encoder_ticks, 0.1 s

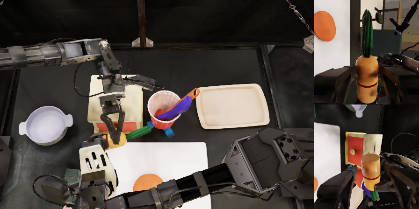R joints 17 44 -42 -53 94 4, 2 87 194, 79 16 -59, 57 15 81, 54. L joints 29 22 3 -60 92 32, 21 50 191, -89 -21 -41, -41 -4 91, 35. Camera -219 -29 866, 44 -2 -90, -2 -100 2
2238,2544,1575,1444,3115,2092,54,2372,2299,2087,1361,3096,2416,35

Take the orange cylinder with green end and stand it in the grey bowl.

2265,2527,1544,1465,3169,2074,38,2388,2297,2078,1377,3114,2430,21
